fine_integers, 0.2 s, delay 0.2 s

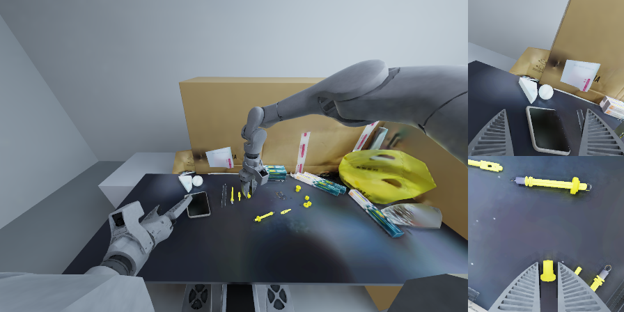R 364 -56 25, 0 0 -100, -52 85 0, 26. L 208 245 152, 92 -4 -39, 11 -93 34, 119. Base. Camera -116 23 578, 83 0 -55, 0 -100 1
36394,-5616,2540,-8524,30211,-48,2619,20804,24487,15210,24032,4160,15884,11903,0,0,0

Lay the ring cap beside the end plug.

36004,-5585,3758,-8537,30261,9,3109,20814,24489,15197,24035,4163,15881,11891,-2,-7,0
